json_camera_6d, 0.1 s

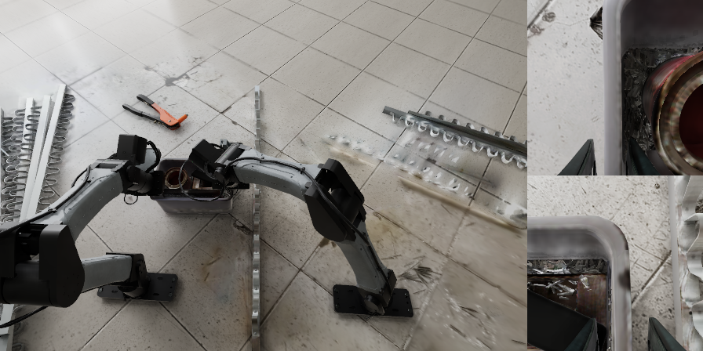R -91 11 880, -2 7 100, 100 0 2, 32. L -323 32 867, -1 16 99, 100 1 1, 22. Camera 828, 1 -56 -83
{"right": {"position": [-0.091, 0.011, 0.880], "rotation": [0.000, -0.997, 0.071, 1.000, 0.001, 0.019], "gripper": 0.032}, "left": {"position": [-0.323, 0.032, 0.867], "rotation": [0.003, -0.988, 0.157, 1.000, 0.005, 0.011], "gripper": 0.022}}

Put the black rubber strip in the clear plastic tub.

{"right": {"position": [-0.091, 0.013, 0.881], "rotation": [0.000, -0.997, 0.072, 1.000, 0.002, 0.021], "gripper": 0.032}, "left": {"position": [-0.323, 0.032, 0.867], "rotation": [0.003, -0.988, 0.157, 1.000, 0.005, 0.011], "gripper": 0.021}}
